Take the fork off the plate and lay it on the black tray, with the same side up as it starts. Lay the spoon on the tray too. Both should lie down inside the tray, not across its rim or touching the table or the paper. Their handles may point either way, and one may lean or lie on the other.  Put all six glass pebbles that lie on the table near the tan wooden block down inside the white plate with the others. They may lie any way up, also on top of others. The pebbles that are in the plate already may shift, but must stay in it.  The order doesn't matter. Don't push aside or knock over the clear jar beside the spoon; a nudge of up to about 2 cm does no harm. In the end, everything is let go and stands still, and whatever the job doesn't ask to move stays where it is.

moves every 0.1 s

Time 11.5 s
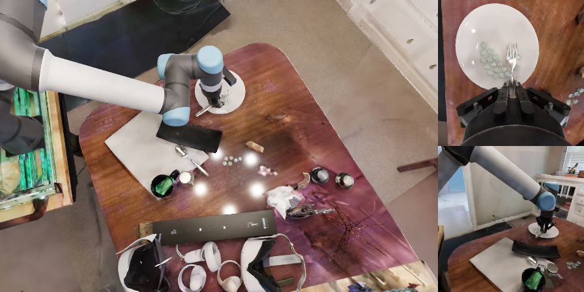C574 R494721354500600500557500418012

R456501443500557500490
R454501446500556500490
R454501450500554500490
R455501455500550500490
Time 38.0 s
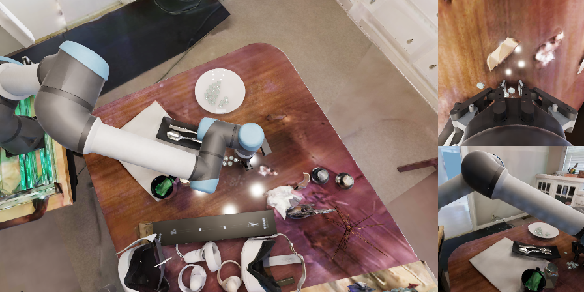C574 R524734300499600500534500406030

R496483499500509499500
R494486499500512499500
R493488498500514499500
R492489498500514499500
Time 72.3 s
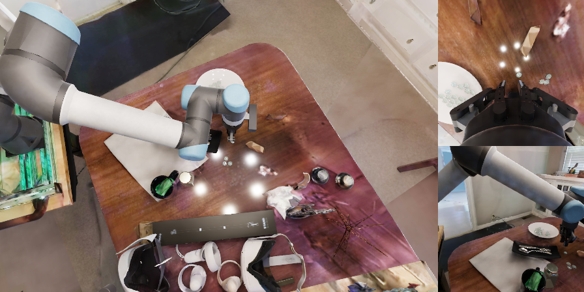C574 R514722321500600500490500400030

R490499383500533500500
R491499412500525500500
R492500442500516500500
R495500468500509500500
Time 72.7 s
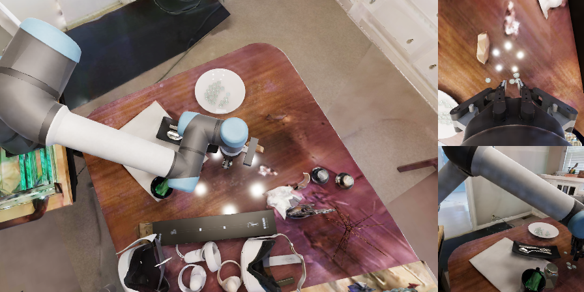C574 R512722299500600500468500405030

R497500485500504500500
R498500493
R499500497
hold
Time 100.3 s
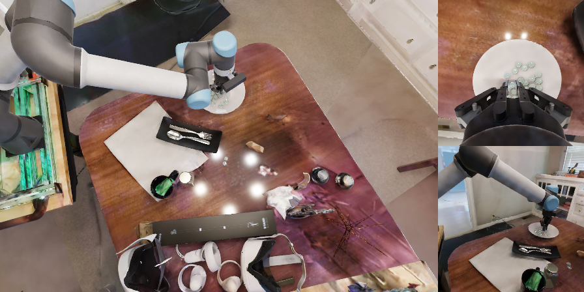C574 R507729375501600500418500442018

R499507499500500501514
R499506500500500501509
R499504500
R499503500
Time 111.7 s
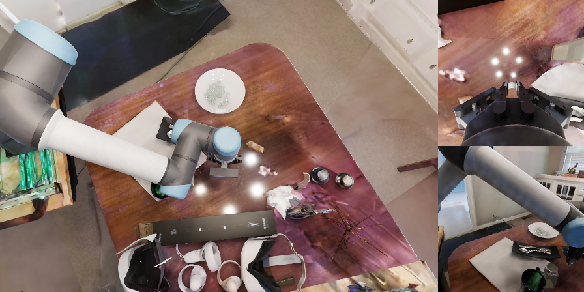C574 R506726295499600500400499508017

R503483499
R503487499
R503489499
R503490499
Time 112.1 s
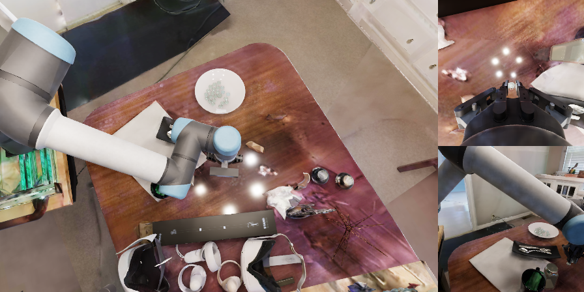C574 R507724295499600500400499508017

R502491499
R502493500
R501496500
hold
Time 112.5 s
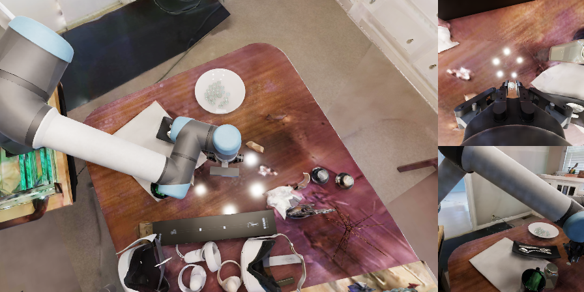C574 R507721294500600500400500508017

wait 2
R499502500
R499502500
R499502500
R500502500
R500502500
R500502500
hold
R501502521500499500490
R504503573500494500490
R501504639500488500490
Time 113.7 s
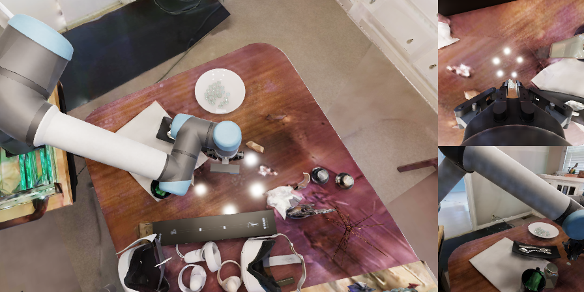C574 R508721300500600500400500506017

R500503630500488500490
R499502604500491500490
R490501631500488500490
R490500600500491500490
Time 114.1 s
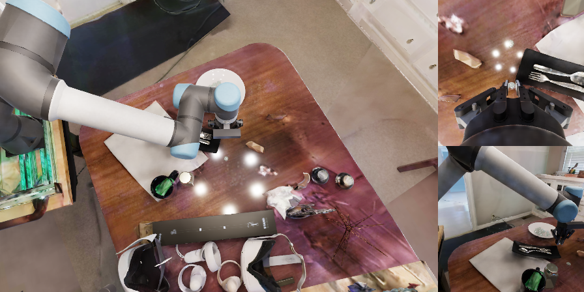C574 R508723330500600500400500497017

R481500629500488500490
R484499600500491500490
R482498593500492500490
R487497565500494500490
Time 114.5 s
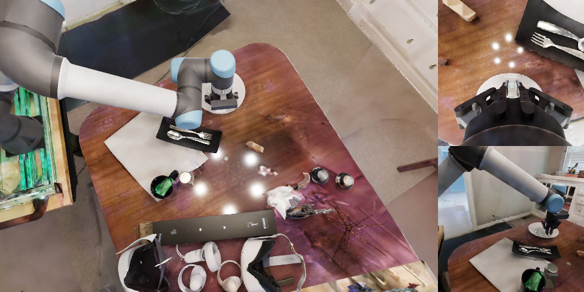C574 R504723353499600500401499489017

R491497542500496500490
R494497524
R497497512
R499497506
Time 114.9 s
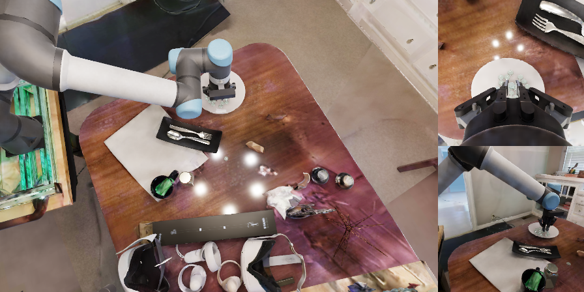C574 R502723363499600500401499486017

R499497503
R500497501
hold
hold
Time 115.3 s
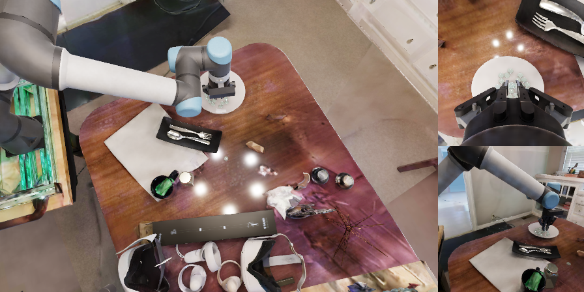C574 R502722364499600500401499486017

hold
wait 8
R500507500
R500513501
R500519501
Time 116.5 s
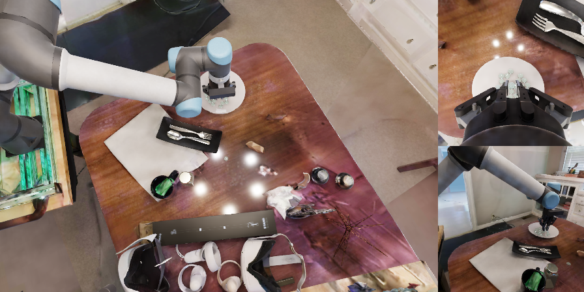C574 R502723364500600500401500486017

R500520501
R499522501
R499522501
R498520501
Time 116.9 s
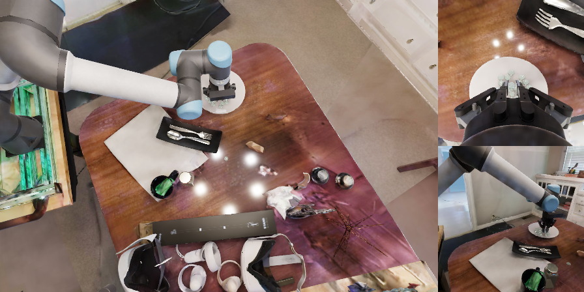C574 R503727364500600500401500486017

R498517501
R498513501
R498510501
R498508501500500500514
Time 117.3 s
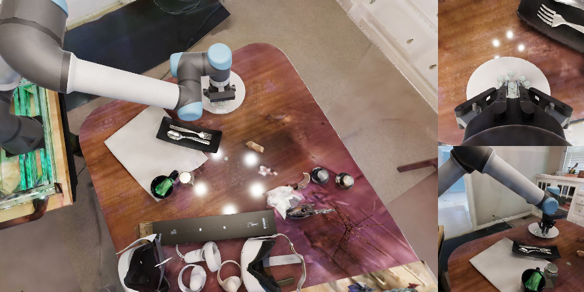C574 R503729364500600500401500486017

R498506501500500500512
R498505501500500500512
R499504501500500500512
R499503501500500500508
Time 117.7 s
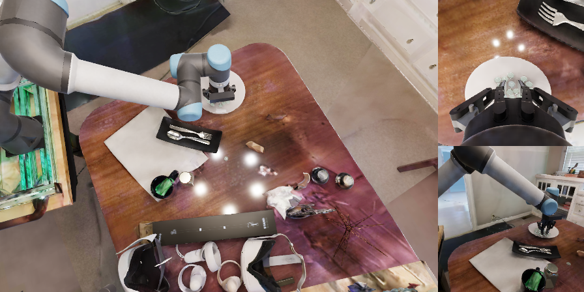C574 R503730364500600500401500486030

R499502500
hold
hold
hold
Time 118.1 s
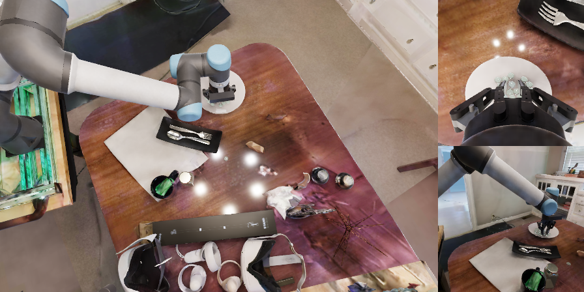C574 R503730364501600500401501486030

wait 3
R498496500
R498491500
R498485498
R499480496
R500476494
R502472492
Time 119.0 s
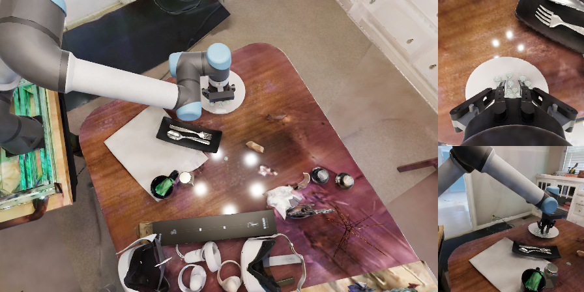C574 R502728364500600500401500486030

R503472492
R503476493
R503481495
R503485496
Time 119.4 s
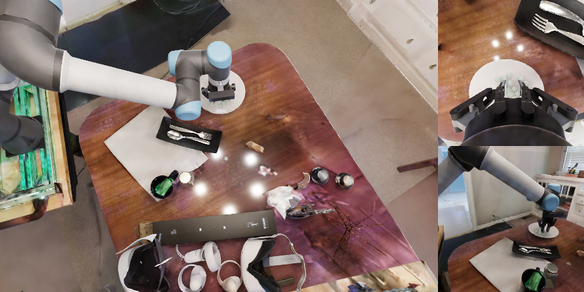C574 R502724362499600500401499486030

R503488497
R503489498
R503491498
R503493499
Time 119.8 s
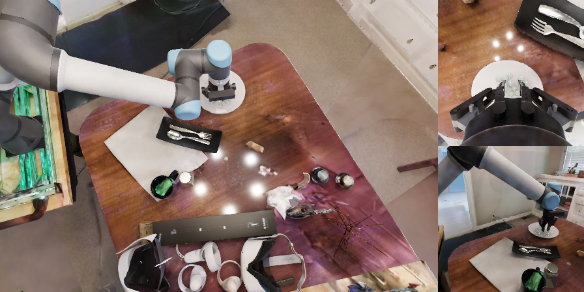C574 R502722362500600500401500486030

R502496499
hold
hold
R500502501
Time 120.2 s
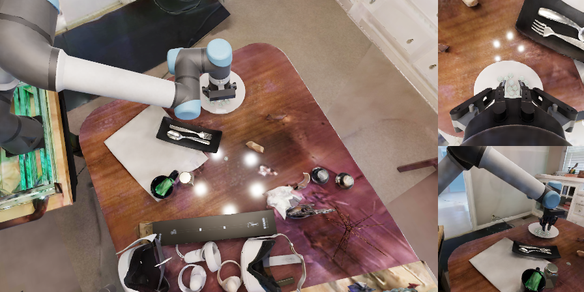C574 R503721361500600500401500486030

R499502501
R499502501
R499502501
R499502501
R499502501
R499502501
R499502501
R508503465
R521503385
R521503387
R522503321
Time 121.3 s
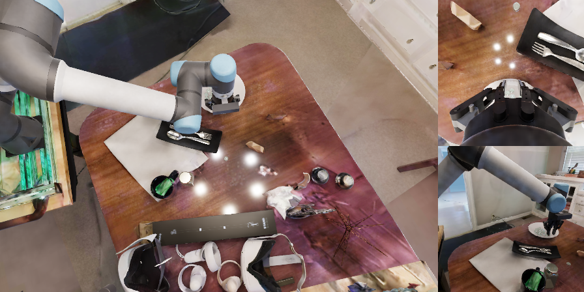C574 R506721344500600500401500486030

R515503355
R509502390
R503502395
R501502427
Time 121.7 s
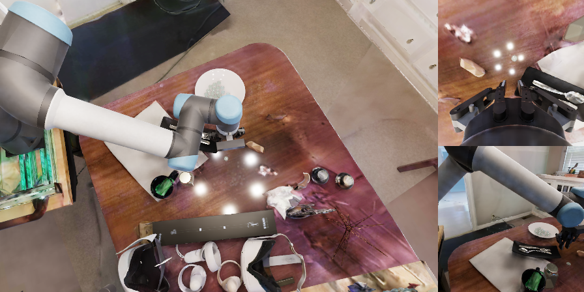C574 R509722314500600500401500486030

R500501448
R499501468
R499501483
R500501491
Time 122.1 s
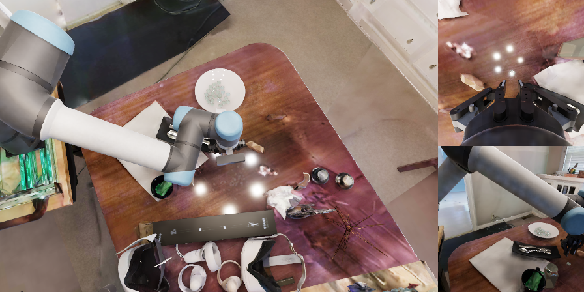C574 R509722304500600500401500486030

R500501495
R500501497
hold
hold
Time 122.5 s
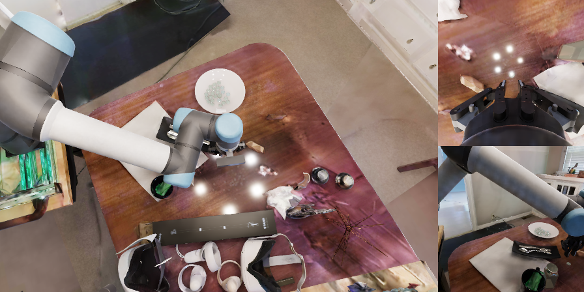C574 R509722303500600500401500486030

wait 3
R500505500
R500509499
R501513498
R501515497
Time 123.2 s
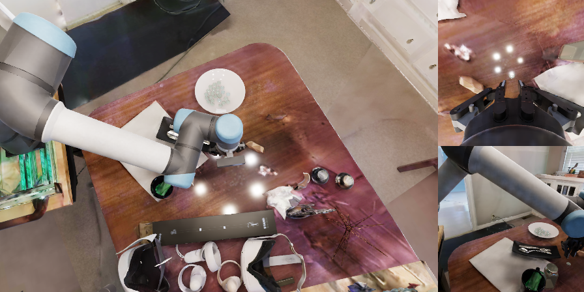C574 R509724303500600500401500486030

R500516497
R500515497
R500513497
R500512497
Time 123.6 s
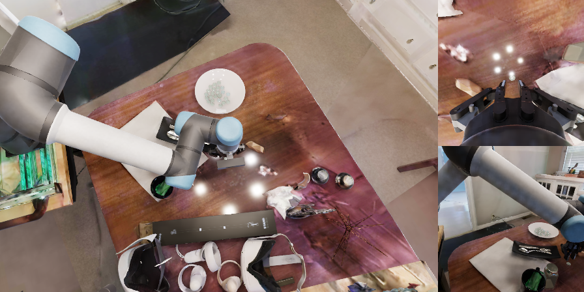C574 R509727302500600500401500486030

R500511497
R499510497
R499510497
R499509498
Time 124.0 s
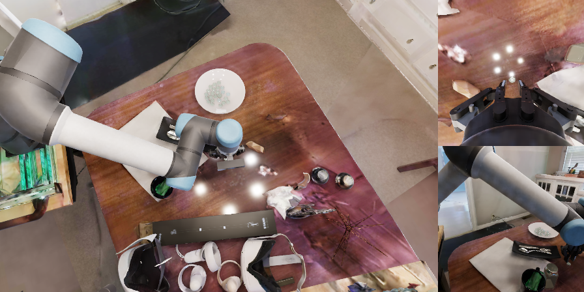C574 R509729302500600500401500486030

R499509498
R500508498
R500507498
R500507498
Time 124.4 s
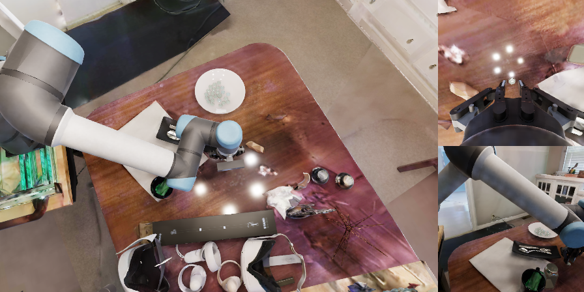C574 R509731301500600500401500486030

R500506498
R500505498
R500504498
R500504498
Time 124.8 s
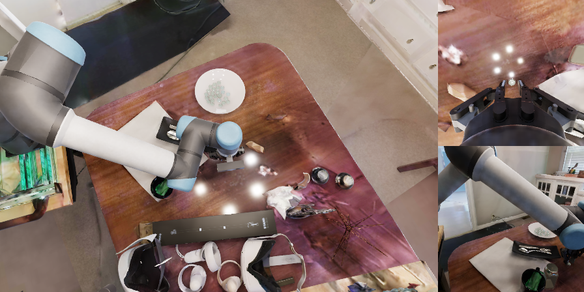C574 R509732301500600500401500486030

R500504499
R500505499
R500505499
R500505499
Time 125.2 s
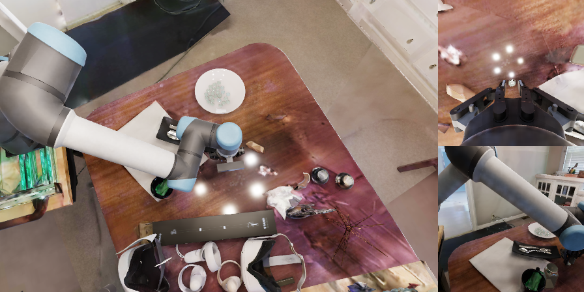C574 R509733301500600500401500486030

R500505498
R500504498
R500503498
R500502499
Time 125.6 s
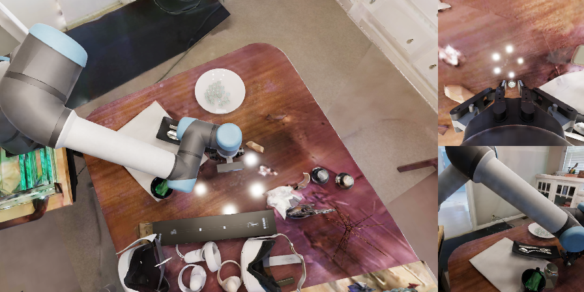C574 R509734301500600500401500486030

hold
hold
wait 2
R499501500500500501470
R499500500500500501470
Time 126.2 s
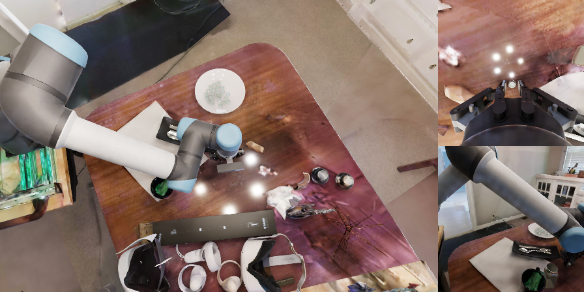C574 R509735300500600500401500486030

R499500500500500501470
hold
R500500500500500500482
R500500500500500500482
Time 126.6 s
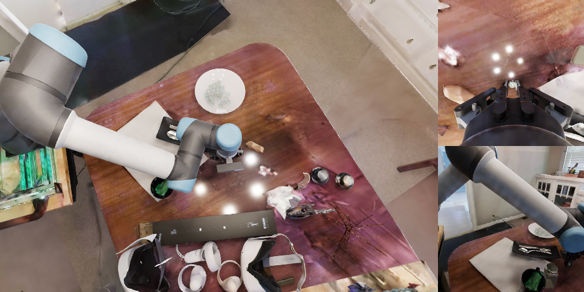C574 R509735300500600500401500486018

R501500500500500500482
hold
R500494500
R500488500
R500482500
R501476500
R502477500
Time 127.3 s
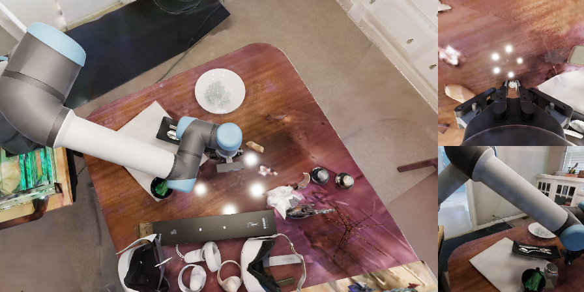C574 R508732300499600500401499486018

R503475499
R503473499
R503471499
R503470499
